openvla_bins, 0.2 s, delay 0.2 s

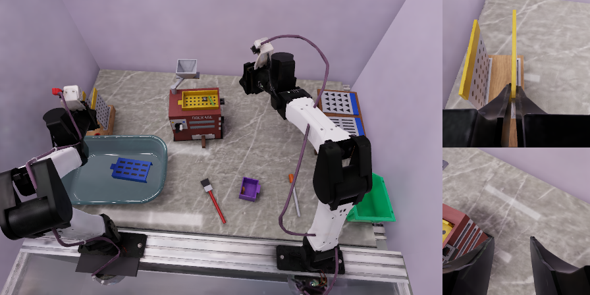R 88 -234 856, -49 -54 68, 86 -41 29, 39. L -448 -125 875, -9 -73 68, 99 -9 4, 4. Camera 849, 1 -50 -87

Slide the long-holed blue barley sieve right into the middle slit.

142 131 123 126 133 136 119 128 128 131 126 127 128 0
